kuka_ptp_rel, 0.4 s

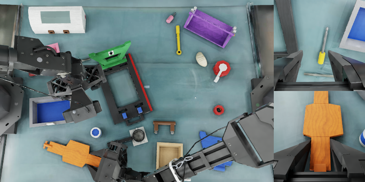R joints 27 47 -7 -91 37 116, -172 138 14, 24 83 -50, 96 -28 0, 29. L joints 6 -2 34 -1 56 76, 36 161 86, 0 0 -100, -35 94 0, 42. Camera -155 2 783, 26 0 -97, 1 -100 0

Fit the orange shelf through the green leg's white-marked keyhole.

R: PTP_REL {A1 -0.01, A2 -1.43, A3 0.22, A4 1.78, A5 -0.05, A6 -2.17}
R: GRIP(0.0)
L: PTP_REL {A1 1.57, A2 -1.51, A3 0.09, A4 -0.75, A5 -0.32, A6 -1.06}
L: GRIP(59.6)
